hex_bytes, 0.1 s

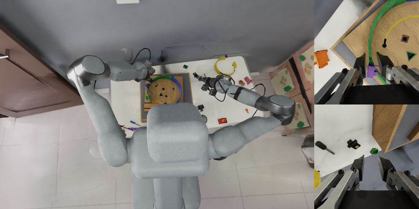R 313 1207 614, -35 71 61, -90 -43 -3, 30. L -57 1157 549, 16 97 20, 79 -1 -61, 22. Camera 1316, 0 95 31, 100 0 0

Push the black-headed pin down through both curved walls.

84D7A47FB8257FF7CFB148047FB7F78067FF809C63
